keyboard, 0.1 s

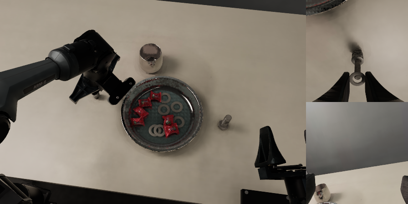R 261 492 160, -7 -4 100, 95 31 8, 100. L -157 656 351, -20 97 16, -62 0 -78, 18. Camera 741, 0 91 42, 100 0 0

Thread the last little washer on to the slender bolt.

L> a1 f2 w1 x6
